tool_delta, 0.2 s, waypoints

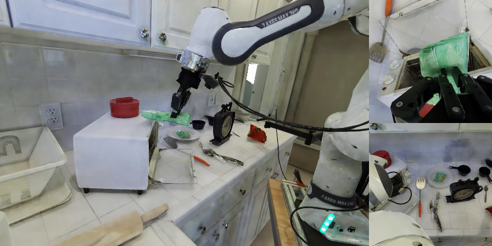R -21 170 622, -29 95 8, -31 -1 -95, 18. Camera 424, 2 30 95, 100 -7 0

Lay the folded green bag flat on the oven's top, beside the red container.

R459524519499502502482
